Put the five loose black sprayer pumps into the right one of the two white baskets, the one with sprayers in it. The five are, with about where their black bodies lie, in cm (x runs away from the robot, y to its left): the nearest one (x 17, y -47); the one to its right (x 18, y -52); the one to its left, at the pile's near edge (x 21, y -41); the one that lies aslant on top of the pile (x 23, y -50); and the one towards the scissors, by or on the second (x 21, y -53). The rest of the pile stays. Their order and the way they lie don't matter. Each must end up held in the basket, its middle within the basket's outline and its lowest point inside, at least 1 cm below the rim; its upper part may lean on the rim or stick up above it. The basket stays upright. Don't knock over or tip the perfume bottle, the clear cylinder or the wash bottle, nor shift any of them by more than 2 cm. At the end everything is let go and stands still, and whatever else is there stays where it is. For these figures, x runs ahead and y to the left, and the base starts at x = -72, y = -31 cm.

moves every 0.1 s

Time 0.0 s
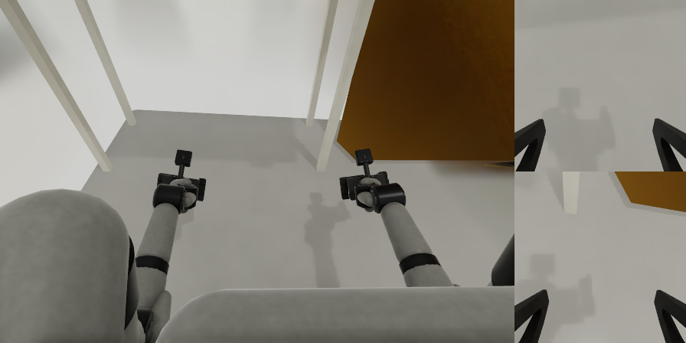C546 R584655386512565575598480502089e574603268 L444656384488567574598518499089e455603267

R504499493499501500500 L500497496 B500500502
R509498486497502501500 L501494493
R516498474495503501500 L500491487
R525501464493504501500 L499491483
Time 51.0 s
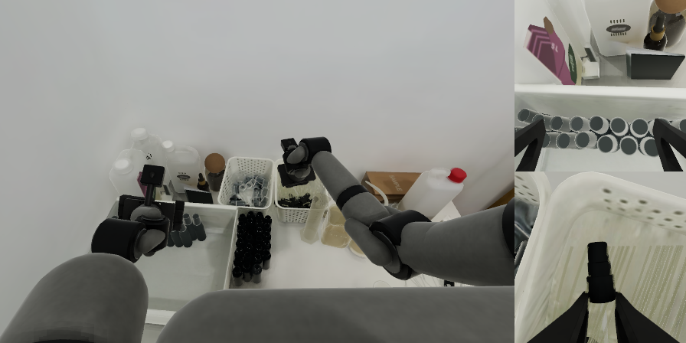C546 R530658388491591540597499523021e557588297 L441633348486566574598521500089e444605232

R499499499500500500514
R499499499500500500513
R500499500500500500508
R500498501
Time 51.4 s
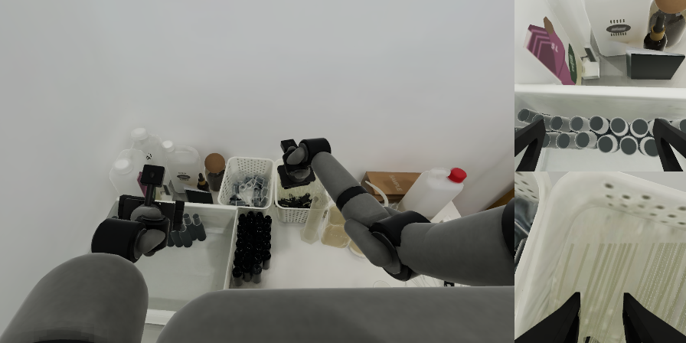C546 R530659388491591539597499523033e557588296 L441633348486566574598521500089e444605232

R500497501
R500498501
R501490501502499501500
R502483500502498502500
R505473498503496503500
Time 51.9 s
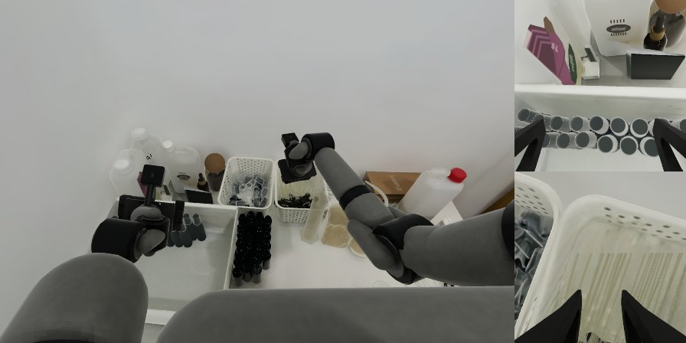C546 R530652389488589543597502524033e559589295 L441633348486566574598521500089e444605232

R506469494503493503500e517511485
R507459493505491505500e522510485
R507452493506491507500
R514448492506491506500
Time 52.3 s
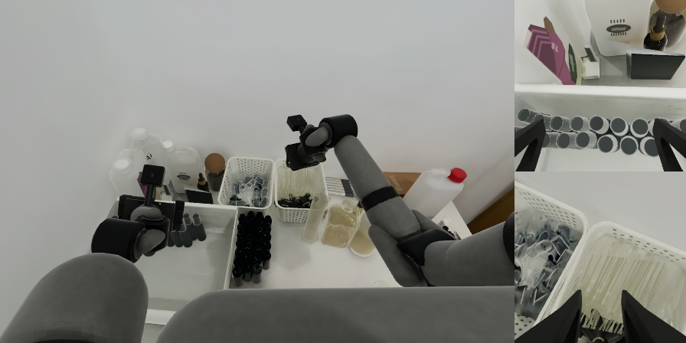C546 R530636388476585548593506535033e567592291 L441633348486566574598521500089e444605232

R517447491505490506500
R528450488504492504500
R536452485504493502500
R544464480502496500500
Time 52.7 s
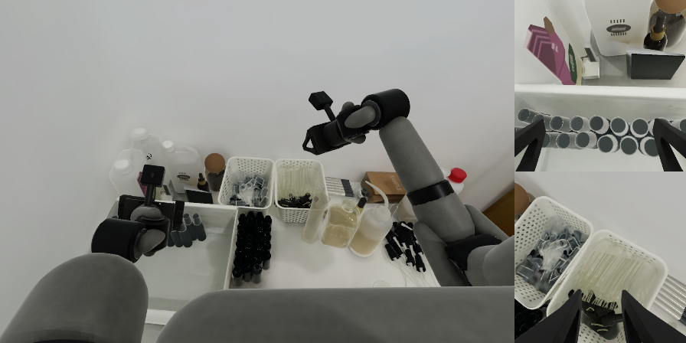C546 R541613382463578550587511548033e583589286 L441633348486566574598521500089e444605232

R550475475
R554489472498501497500e544485475
R555500468496501495500e543484471
R559504470496503493500
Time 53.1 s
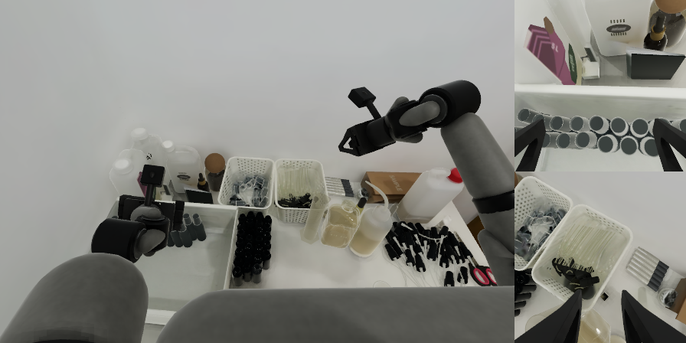C546 R562607372466580550588509546033e599584276 L441633348486566574598521500089e444605232

R557503470496504494500
R554506467495503495500
R554507467494503495500e533476464
R553509467495504494500e529475463
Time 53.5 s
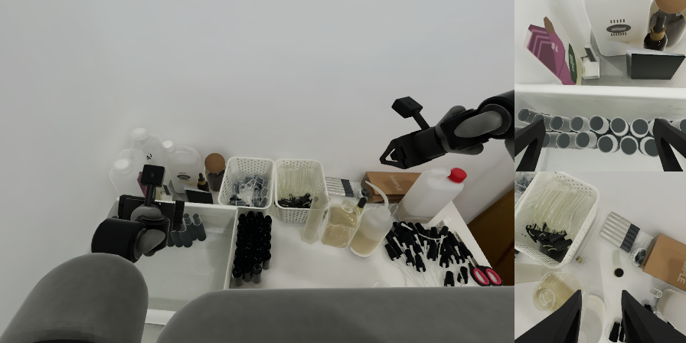C546 R584607360473584547591506541033e611578263 L441633348486566574598521500089e444605232

R554510467496506493500
R550519463495508495500
R542526460494509498500
R536533459494511499500
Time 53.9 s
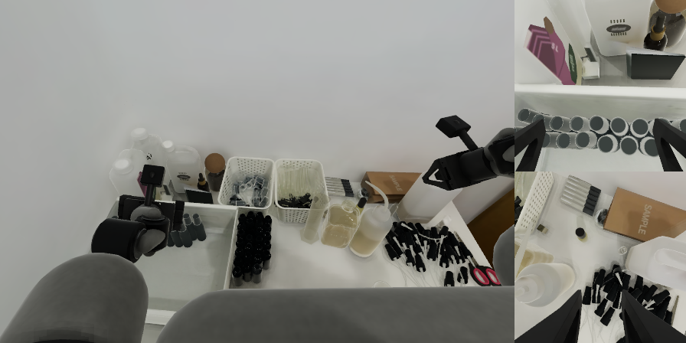C546 R605612347486587547596500528033e614577248 L441633348486566574598521500089e444605232

R532536458494513499500e494510463
R527541458495516499500e488516465
R527544459495518499500
R523546460496519501500
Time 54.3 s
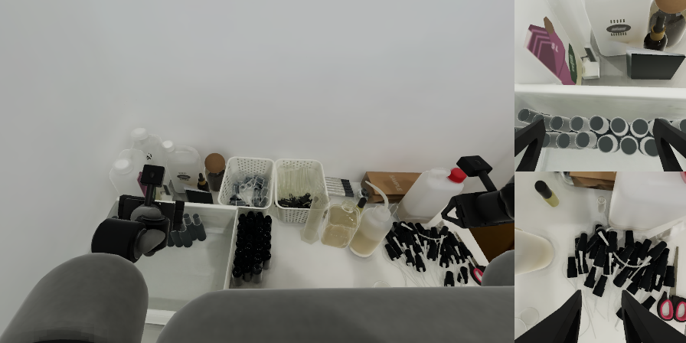C546 R616627332497590543600500507033e609585235 L441633348486566574598521500089e444605232

R522545460496520501500
R522545460497520501500
R522545460497520501500e473518476
R519545464496520501500
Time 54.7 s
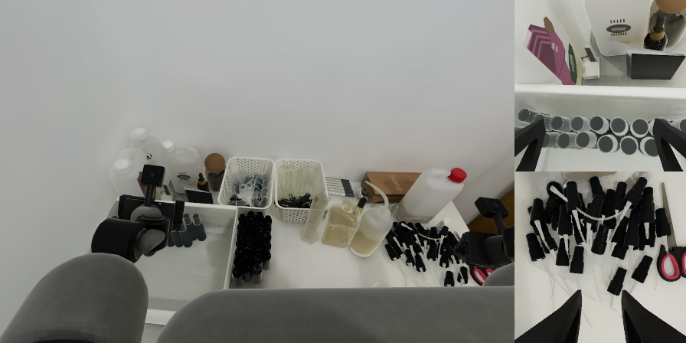C546 R626645317508592538598500478033e598594226 L441633348486566574598521500089e444605232

R515544469495520502500
R506540483494518503500
R503534495493517503500
R499523505495513503500e474521532
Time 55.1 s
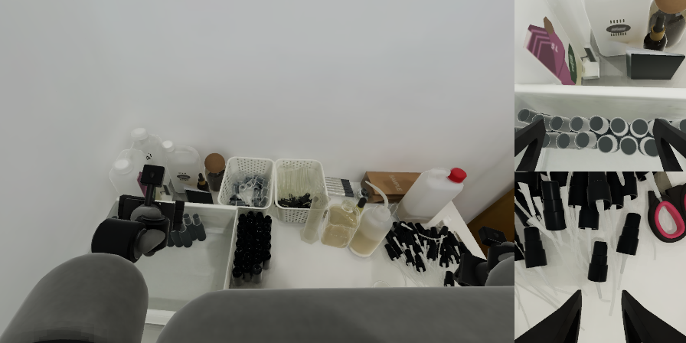C546 R630661309515595526589499455033e588602229 L441633348486566574598521500089e444605232

R499518505496510503500e475517530
R495514504497507504500
R494511503498504504500
R497504502
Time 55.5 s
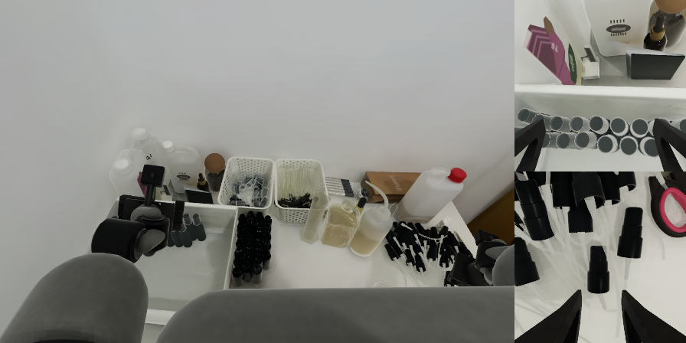C546 R629666310513597522584501447033e582606237 L441633348486566574598521500089e444605232

Re496501505
Re496501504
R497499503
R498498503
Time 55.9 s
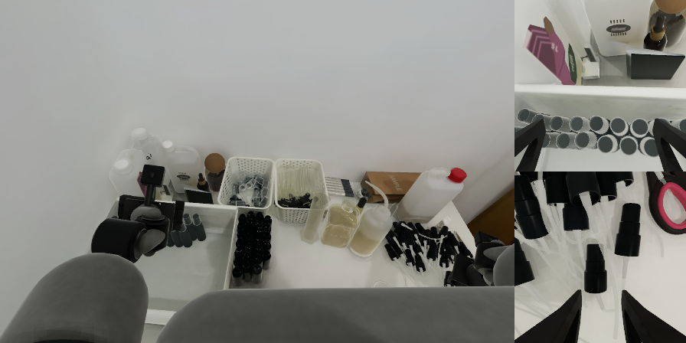C546 R630666309514597521584500446033e581607238 L441633348486566574598521500089e444605232

R498498503
hold
hold
hold
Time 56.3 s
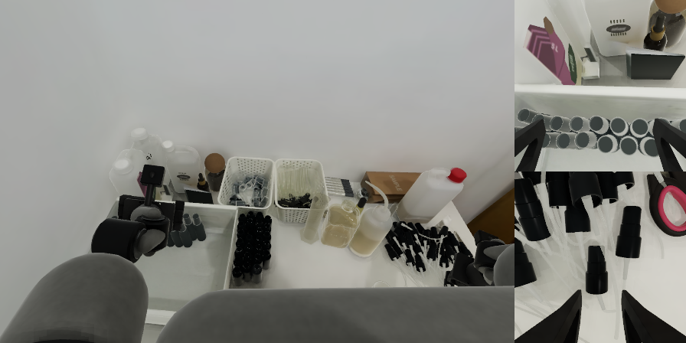C546 R630666310513597521584500446033e581607238 L441633348486566574598521500089e444605232

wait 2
R499505502499500501500
R498510503497499501500
R498511503497499501500
R501506502
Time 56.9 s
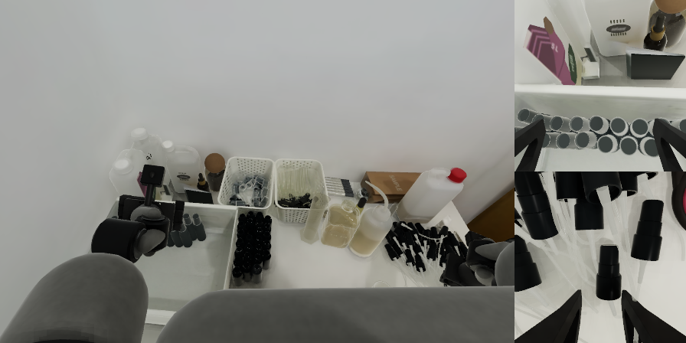C546 R627670311510598518585501447033e581607240 L441633348486566574598521500089e444605232

R505504501
R504505502e496501504
R503507501e495501505
R501507502
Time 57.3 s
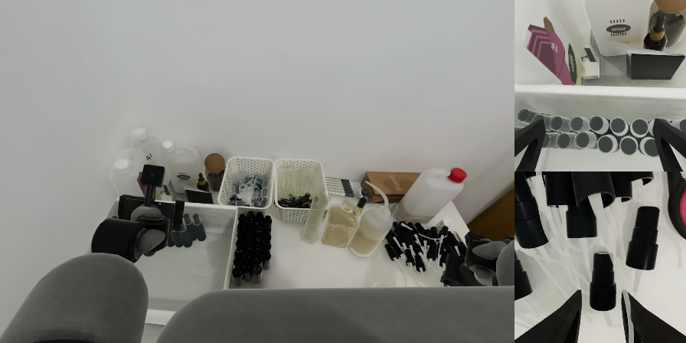C546 R629672311511598517585499447033e581607242 L441633348486566574598521500089e444605232

R500507501
R502504501500500500495
R502501501500500500495
R502499501501500499495
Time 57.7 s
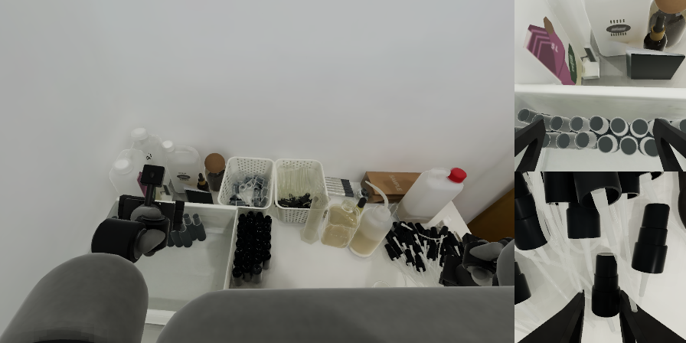C546 R628674311510598517585500447028e581607242 L441633348486566574598521500089e444605232

R502499501501500499495
R502500500500500499495
R502500500500500499495
R501500499500500499495
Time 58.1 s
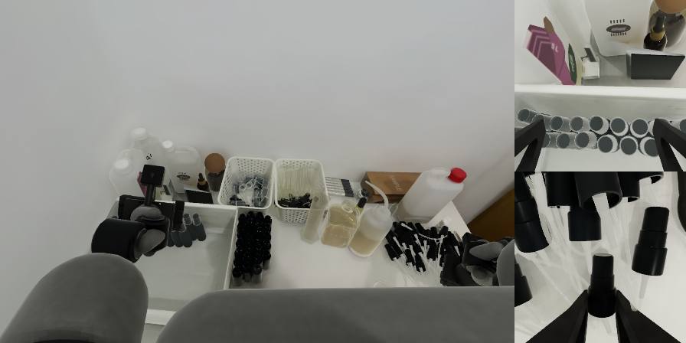C546 R628673312511598518585500447021e581607242 L441633348486566574598521500089e444605232

R501500499500500500495
R501500499500500500495
R501499499500500500495
R500499499500500500508
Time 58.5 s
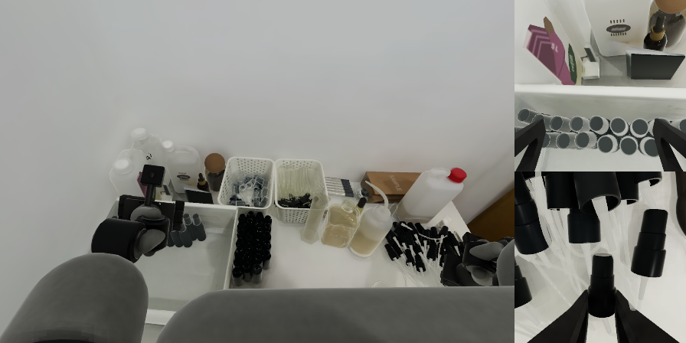C546 R629673312511598518585500447021e581607242 L441633348486566574598521500089e444605232

hold
hold
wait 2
R500495499501498499500
R500490499502497499500
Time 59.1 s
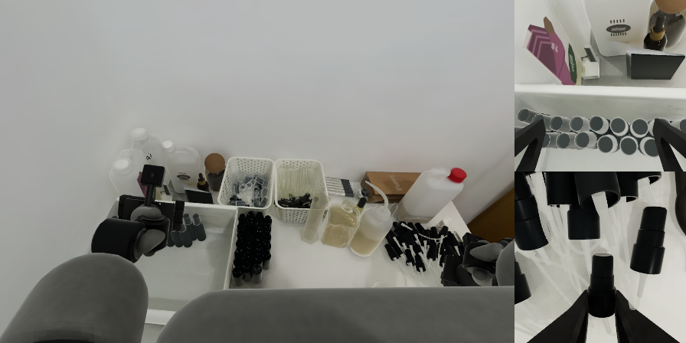C546 R628673311511598519586500449021e582607240 L441633348486566574598521500089e444605232

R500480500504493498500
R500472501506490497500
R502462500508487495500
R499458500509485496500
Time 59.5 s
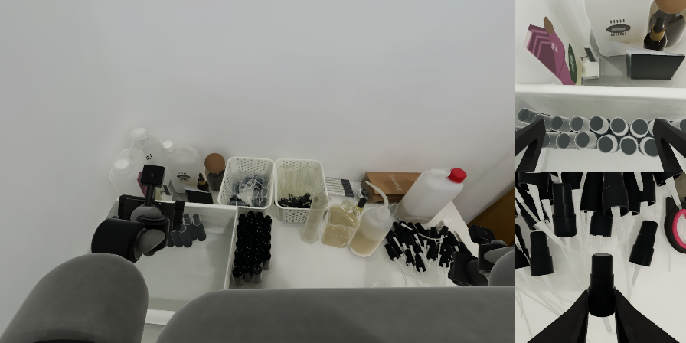C546 R627661312511595530593501463020e586604232 L441633348486566574598521500089e444605232

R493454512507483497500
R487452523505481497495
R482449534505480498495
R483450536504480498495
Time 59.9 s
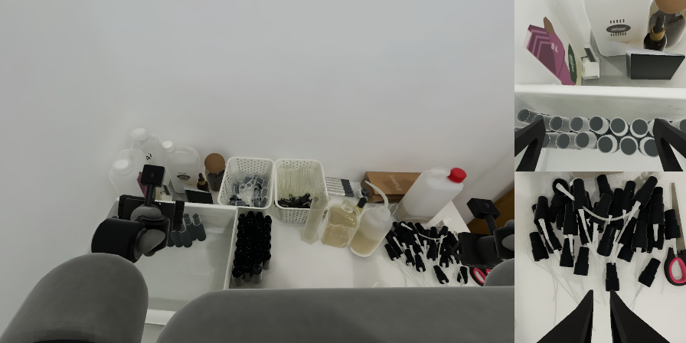C546 R621643321504592540599501488013e595597228 L441633348486566574598521500089e444605232

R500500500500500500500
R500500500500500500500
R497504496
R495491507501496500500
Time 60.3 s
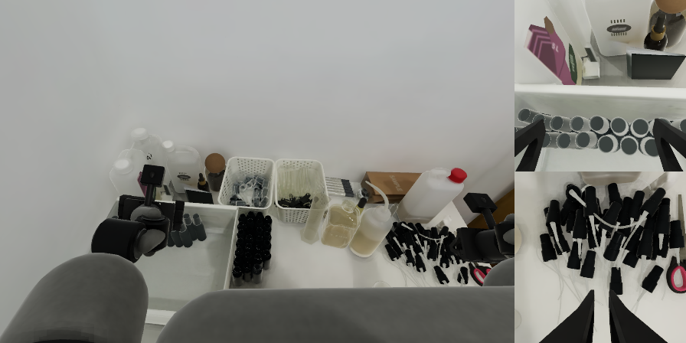C546 R621642322503592539600501491012e598595229 L441633348486566574598521500089e444605232

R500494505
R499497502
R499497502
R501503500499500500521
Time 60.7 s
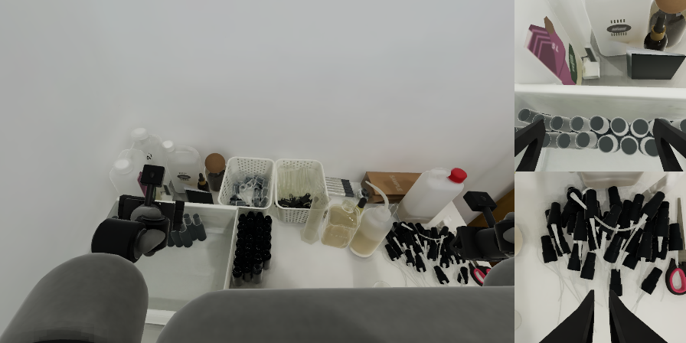C546 R621642322503592540600500491016e598595229 L441633348486566574598521500089e444605232

R502509498498500500521
R505519493496500500513
R507526491495500500500
R509533487493501500500
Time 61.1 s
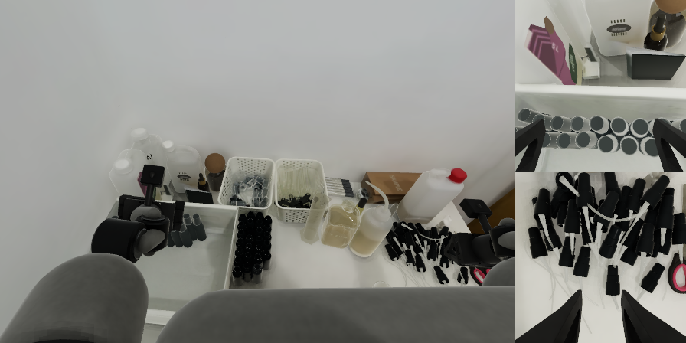C546 R623650320503594535600500491032e599594229 L441633348486566574598521500089e444605232

R508537486493501500500
R508532488494500500500e509492502
R508526490495500499500e510491503
R508517493496500498500
